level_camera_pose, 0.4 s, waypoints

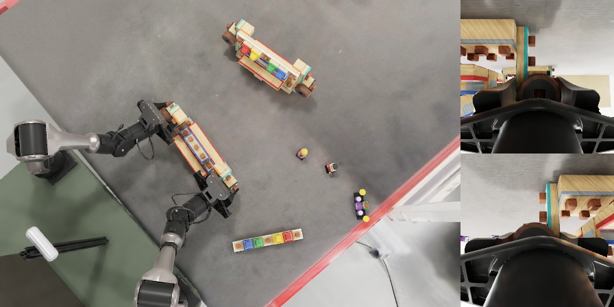R -5 1412 107, 60 64 49, -63 0 77, 58. L -180 1412 330, 68 49 54, -62 0 78, 59. Camera 1498, 0 99 14, 100 0 0
R499853277560564549437500577058 L455853333568549554438500578059

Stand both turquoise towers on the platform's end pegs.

R499853277560564548437500578047 L455853333568549555437500578047
